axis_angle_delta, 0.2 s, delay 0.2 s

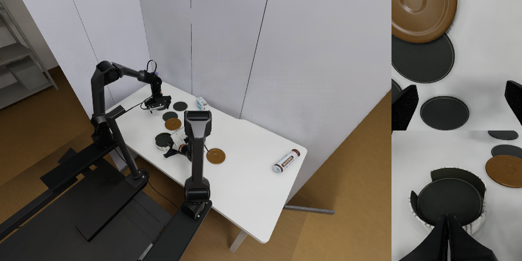R 184 11 48, 13 86 -49, 99 -15 0, 0. L 347 238 73, 3 6 -100, -86 52 0, 99. Camera -265 -489 890, 54 39 -74, 59 -81 0

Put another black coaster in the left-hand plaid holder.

right position: 0.0 0.0 0.0; rotation: 0.31 0.03 0.95 0.2
left position: 3.6 4.8 -0.6; rotation: -0.28 0.11 0.95 6.6; gripper: 10.0
